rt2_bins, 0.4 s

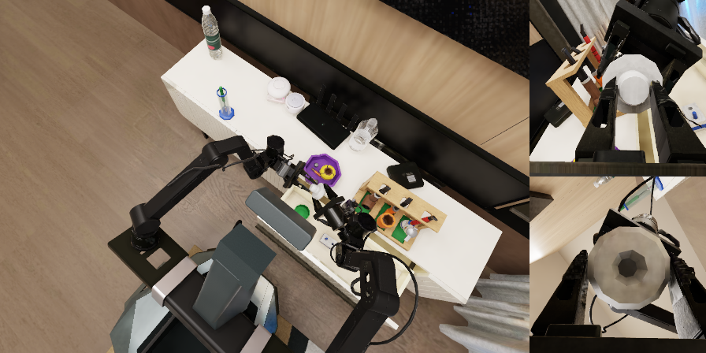R 422 -33 290, 40 91 -13, -58 14 -81, 56. L 418 -3 298, -1 -99 12, -89 -5 -45, 28. Camera 120 -45 1140, 25 21 -94, 64 -77 0

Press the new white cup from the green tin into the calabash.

0 129 127 129 127 128 128 216 128 131 127 128 129 128 133
